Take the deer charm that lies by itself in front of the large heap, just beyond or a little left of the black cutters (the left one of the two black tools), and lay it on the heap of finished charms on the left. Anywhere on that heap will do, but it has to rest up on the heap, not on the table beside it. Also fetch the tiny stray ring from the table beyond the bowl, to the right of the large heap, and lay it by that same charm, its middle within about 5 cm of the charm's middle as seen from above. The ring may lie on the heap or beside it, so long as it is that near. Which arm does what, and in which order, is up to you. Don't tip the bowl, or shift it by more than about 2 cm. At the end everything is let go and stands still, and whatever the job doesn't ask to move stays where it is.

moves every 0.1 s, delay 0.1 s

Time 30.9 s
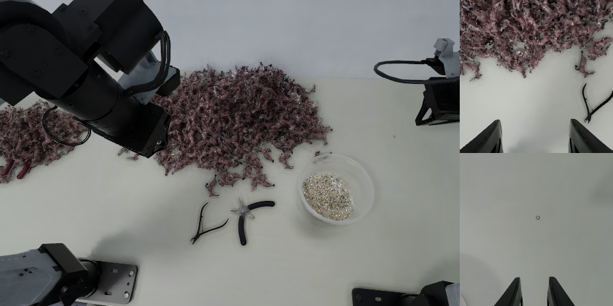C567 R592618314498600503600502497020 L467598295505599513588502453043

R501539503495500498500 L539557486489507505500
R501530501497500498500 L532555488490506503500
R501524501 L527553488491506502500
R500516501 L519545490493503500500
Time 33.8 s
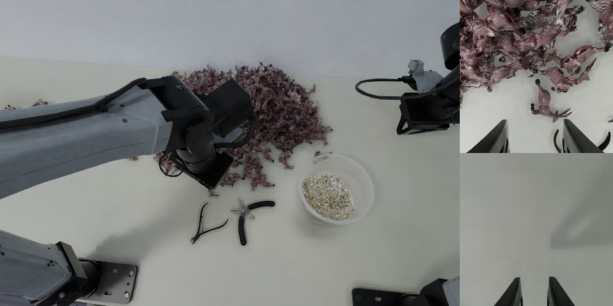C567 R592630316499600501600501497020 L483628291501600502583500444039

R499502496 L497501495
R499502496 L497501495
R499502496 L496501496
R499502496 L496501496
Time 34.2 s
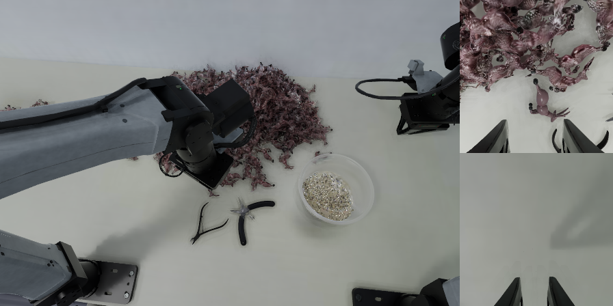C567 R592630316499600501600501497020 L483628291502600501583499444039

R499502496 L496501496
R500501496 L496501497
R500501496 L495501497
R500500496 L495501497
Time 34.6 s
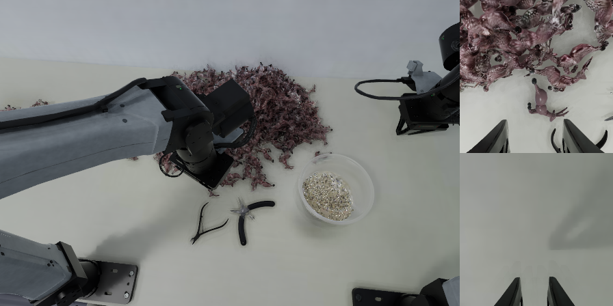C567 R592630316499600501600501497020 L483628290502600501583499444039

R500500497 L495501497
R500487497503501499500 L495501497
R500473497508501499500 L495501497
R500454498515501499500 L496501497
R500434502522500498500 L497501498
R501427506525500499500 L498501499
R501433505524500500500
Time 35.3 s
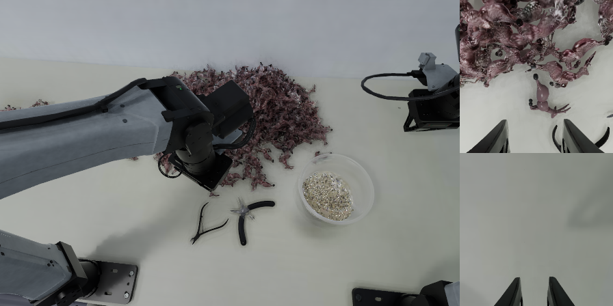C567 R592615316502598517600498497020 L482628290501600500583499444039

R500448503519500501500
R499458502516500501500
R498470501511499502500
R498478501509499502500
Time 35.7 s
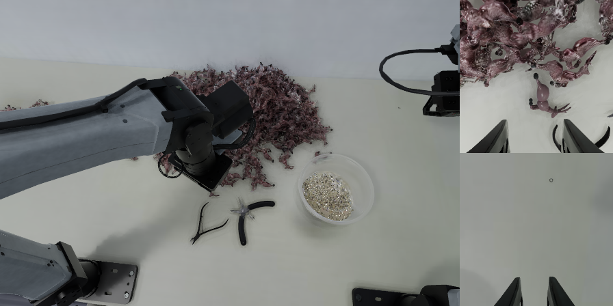C567 R592606316504596527600497496020 L482628290501600500583499444039

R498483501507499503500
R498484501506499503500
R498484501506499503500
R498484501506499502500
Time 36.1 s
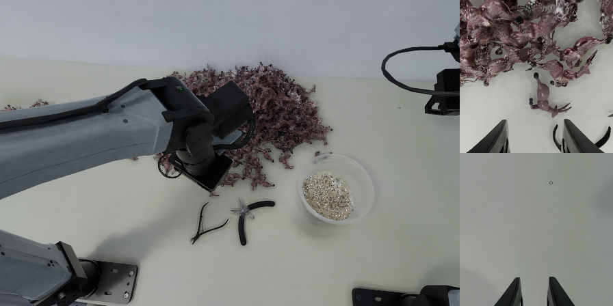C567 R592606316503596527600497496020 L482628290501600500583499444039

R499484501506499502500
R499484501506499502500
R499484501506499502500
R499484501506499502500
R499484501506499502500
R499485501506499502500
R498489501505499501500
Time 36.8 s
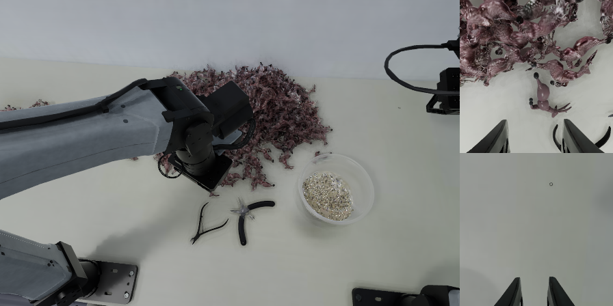C567 R592604316502595530600499496020 L482628290501600500583499444039

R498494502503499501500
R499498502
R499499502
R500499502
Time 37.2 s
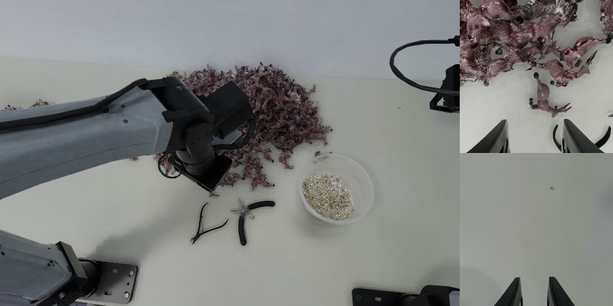C567 R592602316502595532600500497020 L482628290501600500583499444039

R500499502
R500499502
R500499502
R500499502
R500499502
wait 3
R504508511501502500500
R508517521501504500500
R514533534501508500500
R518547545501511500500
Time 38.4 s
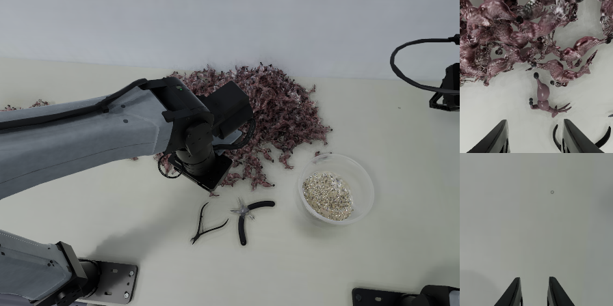C567 R593605318501595533600500496020 L482628290501600500583499444039

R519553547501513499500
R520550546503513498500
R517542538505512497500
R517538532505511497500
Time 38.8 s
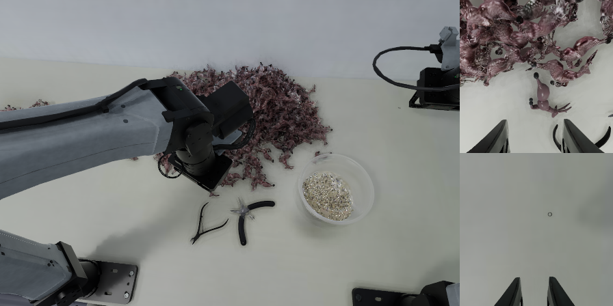C567 R596621329501595531599503488020 L482628290501600500583499444039

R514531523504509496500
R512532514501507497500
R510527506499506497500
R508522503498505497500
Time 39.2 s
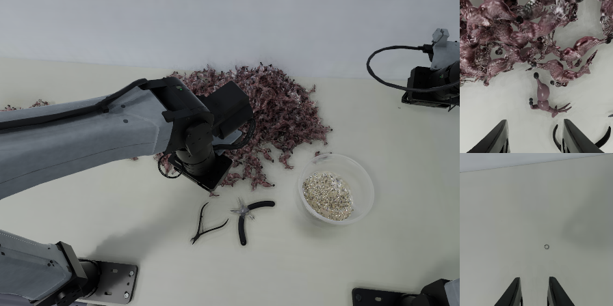C567 R597626335503593536599503484020 L482628290501600500583499444039

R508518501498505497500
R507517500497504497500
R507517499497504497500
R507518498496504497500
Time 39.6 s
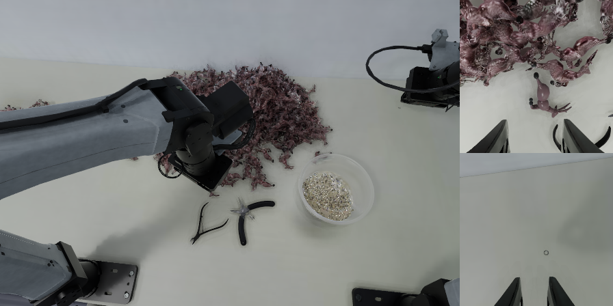C567 R598626336504593536598502483020 L482628290501600500583499444039

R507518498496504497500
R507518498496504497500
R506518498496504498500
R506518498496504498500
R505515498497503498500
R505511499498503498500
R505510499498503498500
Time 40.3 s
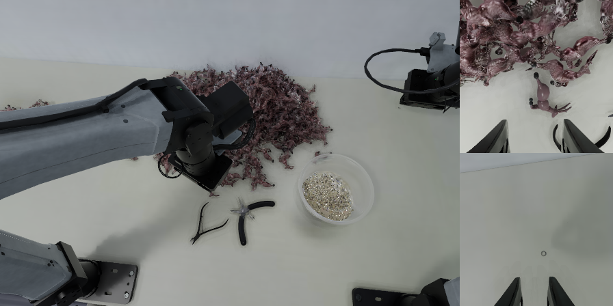C567 R598628336505593535598502482020 L482628290501600500583499444039

R504510498498503498500
R504510498498503498500
R504510498498502498500
R504510499498502498500
R503510499498502499500
R503510499498502499500
R504510499498502498500
R504510499498502498500
R503510498498502499500
R506515503498502499500 L502508499500496500494
R508519507498502499500 L502515498500493500494
R507519507498502499500 L503515499501493500500
R507518508 L506514502502494499500
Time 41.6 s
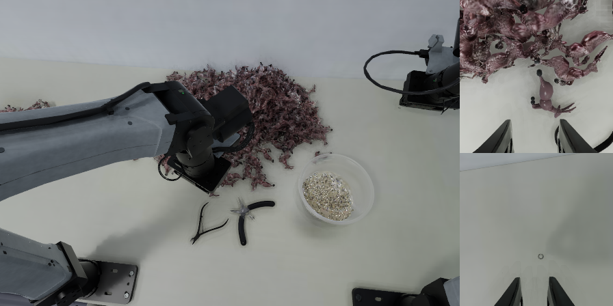C567 R599632336505594533598502481020 L480631288497600497585501448034

R506512509 L510512504503495497500
R506511510502501498500 L510512505504495497500
R505512508 L509512505503496497500
R505514506 L509510505503497497500
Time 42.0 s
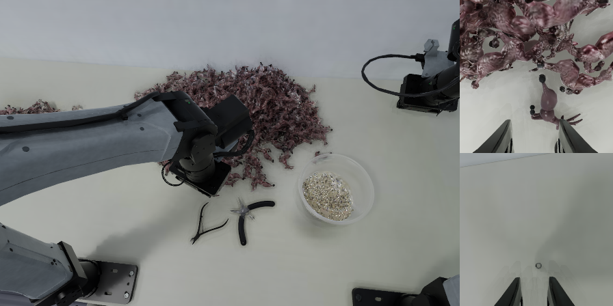C567 R600633337505594534598502481020 L480635288497600497587501451034

R504515503 L509509506504498496500
R503517501 L508509505503498497500
R503518500 L508510505503498497500
R503517499498501499500 L507510504503499497500
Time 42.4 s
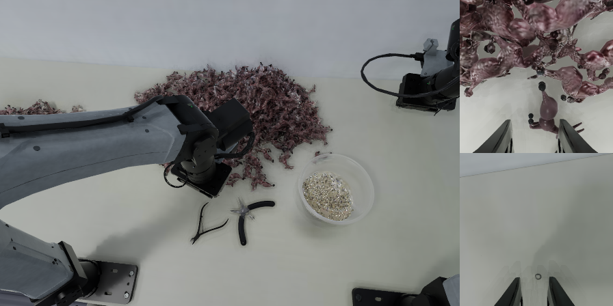C567 R600634339506593536598502481020 L481636288497600497588501452034

R502515498497501499500 L507510504503499497500
R502513498497501499500 L507509504503499497500
R502512498 L507509504503499497500
R502512498 L507509504503499497500
R502511498 L507509504503499497500
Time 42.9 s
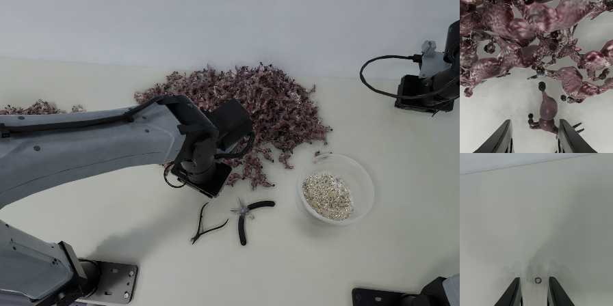C567 R600635339505593535598502481020 L481636288497600497588501452034

R502511498 L507509504503499497500
R502511498 L507509504503499497500
R502509498 L507509504503499497500
R502505499 L507509504503499497500
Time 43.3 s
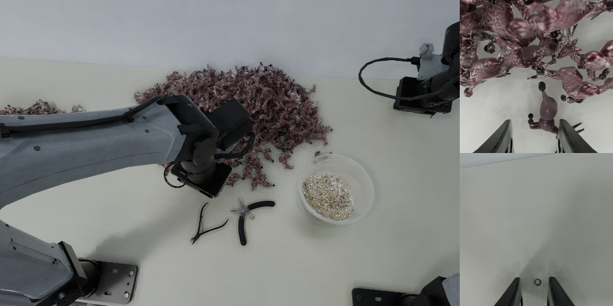C567 R600638338506594533598501480020 L481636288497600497588501452034

R502502500 L507509504503499497500
R502502500 L507509505503499497500
R501502500 L507509504503499497500
R501502500 L507509504503499497500
R501502500 L507509504503499497500
R501502500 L507509504503499497500
R501502500 L507509504503499497500
R501502500 L507509504503499497500
R501502500 L507509504503499497500
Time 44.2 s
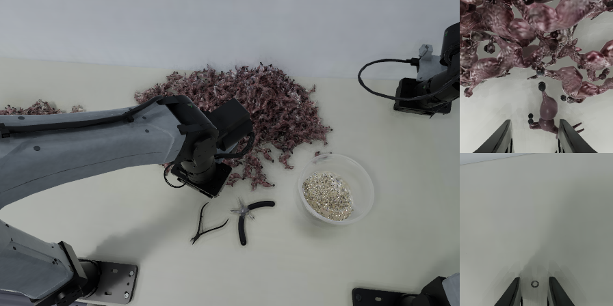C567 R601638338507594534598500480020 L481636288497600497588501452034

L507509504503499497500
L507509504503499497500
R500504499 L507509504503499497500
R500507499 L507509504503499497500
R500507499 L507509504503499497500
R500507498 L507509504503499497500
R499507497 L507509504503499497500
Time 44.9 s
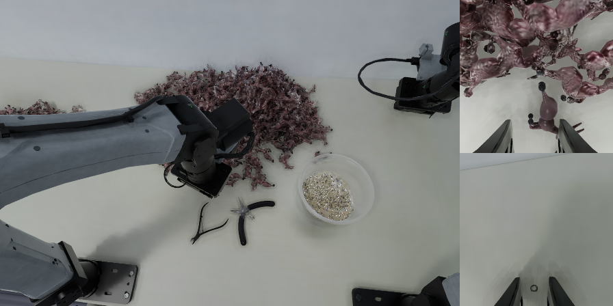C567 R601638339507594535598500480020 L481636288497600497588501452034

R499507497 L507509504503499497500
R499507496 L507509504503499497500
R499507496 L507509504503499497500
R499507496 L507509504503499497500
R499507496 L507509504503499497500
R499507496 L507509504503499497500
R499507496 L507509504503499497500
R499507496 L507509504503499497500
R499506496 L507509504503499497500
R499506496 L507509504503499497500
R499506496 L507509504503499497500
R499506496 L507509504503499497500
R499506496 L507509504503499497500
R499506496 L507509504503499497500
R499506496 L507509504503499497500
R499506496 L507509504503499497500
R499506496 L507509504503499497500
R499506496 L507509504503499497500
R499506496 L507509504503499497500
R499506496 L507509504503499497500
R499506496 L510498507503500496500
R499506496 L514487509504500495500
R499506496 L516486510504500494500
R499506496 L519484512505501493500
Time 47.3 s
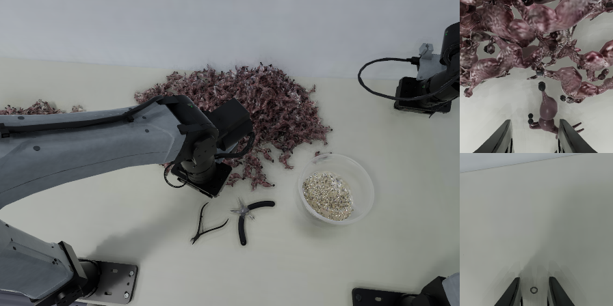C567 R601638339507593535598500480020 L482636288498600498588500452034

R499506496 L516488509504500495500
R499506496 L511492507503500496500
R499506496 L509494505502500497500
R499506496 L508494505502500497500
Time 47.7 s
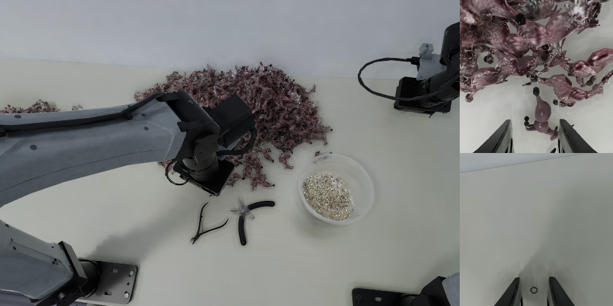C567 R601638339507593535598500480020 L483635289500600499588500452034

R499506496 L508494505502500497500
R499506496 L508494505502500497500
R499506496 L508494505502500497500
R499506496 L508494505502500497500
R499506496 L508494505502500497500
R499506496 L507495504502500498500
R499506496 L505497503
R499506496 L503498501
R499506496 L502499501
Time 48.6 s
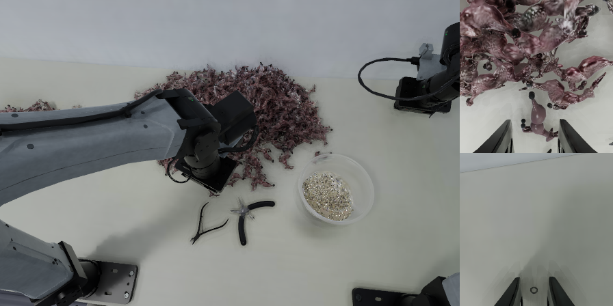C567 R601638339507593535598500480020 L484634290501600500588499452034

R499506496 L502499501
R499506496 L502499501
R499506496 L502499501
R499506496 L502499501
R499506496 L502499501
R499506496
R499506496
R499507496
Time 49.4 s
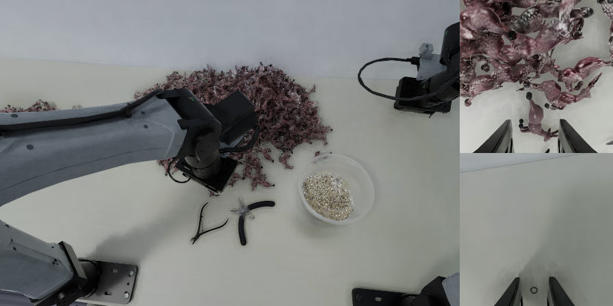C567 R601638339507593535598500480020 L484634290501600500588499452034

R499506496
R499506496 L499505500500500501500
R499506496 L498508499499500502500
R499506496 L497511498498500503500
R499506496 L497512498498500503500
R499506496 L497511498498500503500
R499506496 L497511499498500503500
R499506496 L497512498498500503500
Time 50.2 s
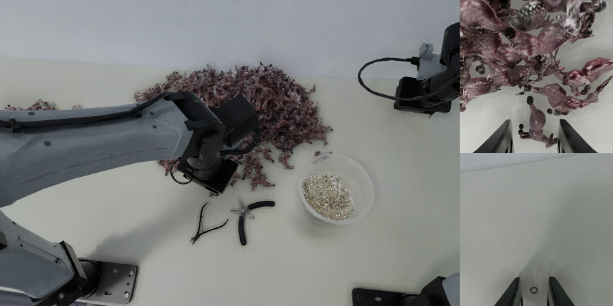C567 R601638339507593535598500480020 L484636289498600497588500452034

R499506496 L497510499498500503500
R499506496 L498507499
R499506496 L499504500
R499506496 L499504500
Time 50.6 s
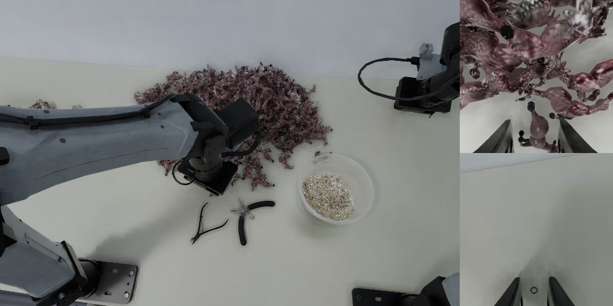C567 R601638339507593535598500480020 L483638289497600496588501452034

R499506496 L499504500
R499506496 L499504500
R499506496 L499504500
R499506496 L498504500
R499506496 L498504500
R499506496 L498504499
R499506496 L498504499
R499506496 L498504499
R499506496 L498504500
R499506496 L498504500
R499506496499500500495 L499504499500500501495
R499506496498500500495 L498504499500500500495
R499506495498500500492 L498504499500500501492
R499506495498500500493 L497504500500500501492
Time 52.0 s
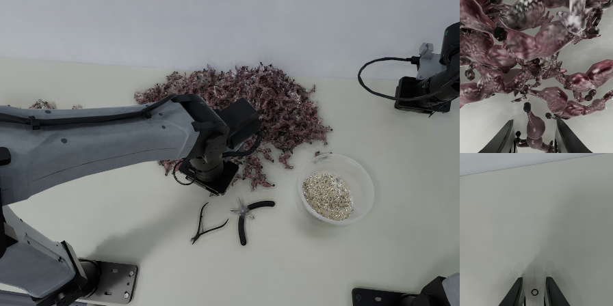C567 R601638340507593536598500480014 L484638289497600496588500452027

R499507494497500500495 L497503500500500501492
R499506493497500500495 L495503500500500502492
R499506492496500500495 L495503500500500502492
R500506492496501500500 L495503500500500502492
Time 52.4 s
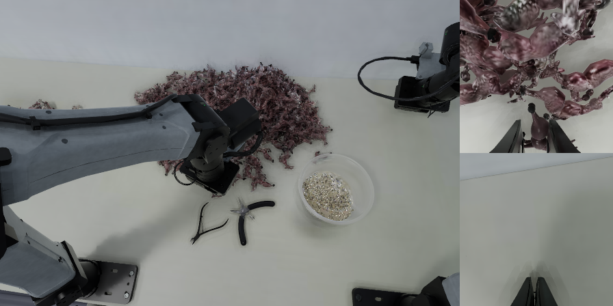C567 R601638340507593537598501480005 L484638289498600496587500451019

R500507492496501500500 L495503500500500502495
R500507492496501500500 L495503500500500502495
R500496492496500500506 L495495500500500502506
R500486492496500500500 L495486500
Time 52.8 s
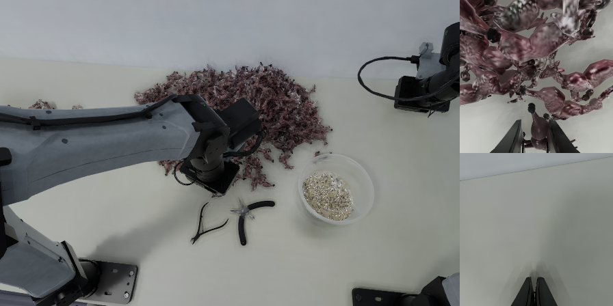C567 R601638340507593537598501480005 L484638289498600496587500451019

R500468492496500500500 L495471500
R500450493497500500500 L496457500
R500433496 L497445501
R500420498 L494439499
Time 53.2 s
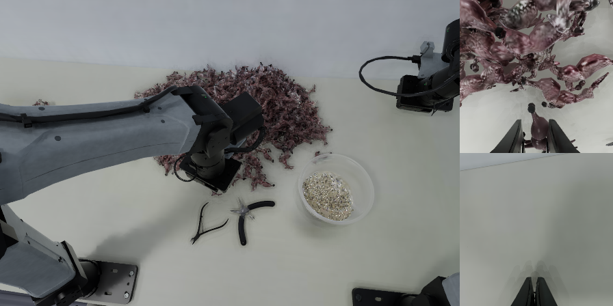C567 R601634339506595532598501480005 L485632290496600494587500451019

R500444496 L491455497
R499472493 L490474495
R498486491 L489487494
R498487491 L491489495
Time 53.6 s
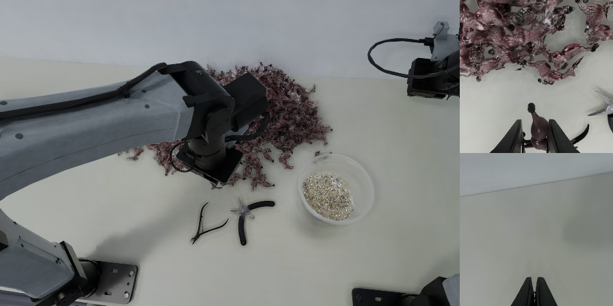C567 R601629338506595530598501480005 L486625290497600495587500451019

R500478499504500499500 L491489496
R501475502505500498500 L491489496
R501475502505500498500 L491489496
R501475502505500499500 L491489496
